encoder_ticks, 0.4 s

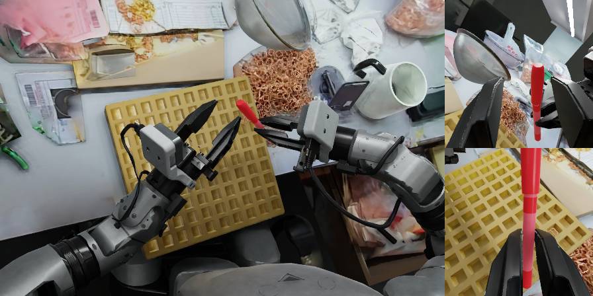R joints -24 -59 25 -34 52 45 24, 245 -51 268, 29 77 -57, 93 -37 -2, 10. L joints -16 56 -67 -27 -67 -38 7, 255 25 310, 74 -65 16, -60 -54 59, 40. Camera 164 206 856, 8 -31 -95, -4 -95 31
1773,1377,2331,1663,2641,2558,2318,10,1863,2686,1288,1739,1287,1615,2128,40

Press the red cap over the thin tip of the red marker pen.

1812,1298,2309,1654,2631,2536,2367,0,1926,2741,1280,1717,1307,1562,2084,40
